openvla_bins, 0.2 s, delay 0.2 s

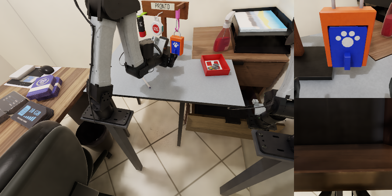R 532 144 669, 20 44 87, 96 8 -26, 20. L 110 -236 704, 64 -48 59, 77 41 -49, 98. Camera 438, -14 -67 -73

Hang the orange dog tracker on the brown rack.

134 112 144 146 130 124 51 128 128 128 128 128 128 255
